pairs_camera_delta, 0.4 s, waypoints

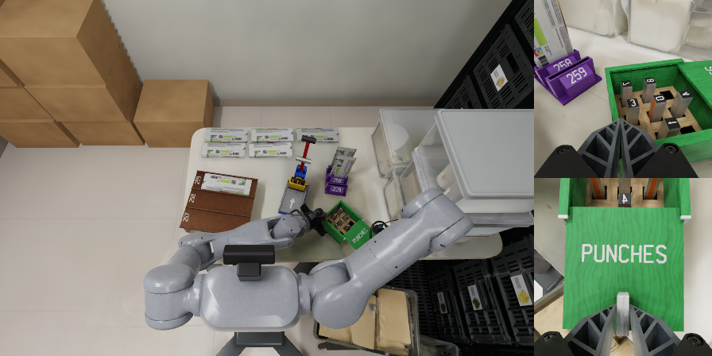R 407 256 1141, -21 26 94, 74 -59 32, 10. L 239 153 1197, 70 -14 70, 54 74 -39, 0. Camera 1212, 1 -48 -88

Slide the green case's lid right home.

R: position x=-23 y=-26 z=+7 rotation rx=-1.0 ry=+1.0 rz=-1.1 grip=-5 | L: position x=-5 y=+5 z=+8 rotation rx=-0.6 ry=-1.2 rz=+0.7
